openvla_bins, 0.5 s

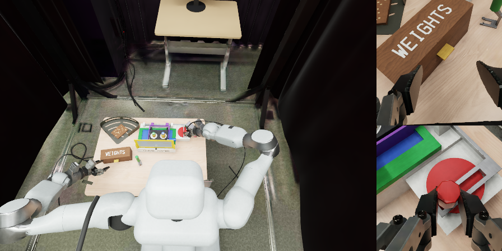R -23 48 1446, -50 6 87, 64 -65 41, 23. L -527 248 1292, 44 -11 89, 77 56 -31, 59. Camera 1366, 2 -51 -86

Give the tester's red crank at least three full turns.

124 98 145 128 128 128 19 128 128 128 128 128 128 152
